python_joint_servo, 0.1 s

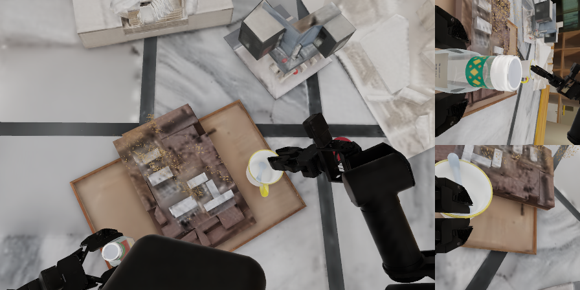R joints -2 -47 2 -122 -30 73 40, 392 -240 131, 28 53 -80, 64 -72 -25, 7. L joints 67 23 20 -130 8 -15 -54, 148 165 159, 43 -80 -41, -88 -47 0, 57. Camera 146 -4 1020, 30 -7 -95, -2 -100 7
right.servo_j([-0.038, -0.815, 0.030, -2.136, -0.529, 1.280, 0.695])
right.gripper.move(0.007)
left.servo_j([1.162, 0.402, 0.357, -2.266, 0.144, -0.257, -0.944])
left.gripper.move(0.057)

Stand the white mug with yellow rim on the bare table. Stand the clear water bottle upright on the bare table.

right.servo_j([-0.049, -0.818, 0.021, -2.103, -0.527, 1.273, 0.701])
right.gripper.move(0.000)
left.servo_j([1.122, 0.420, 0.375, -2.257, 0.179, -0.214, -0.942])
left.gripper.move(0.016)
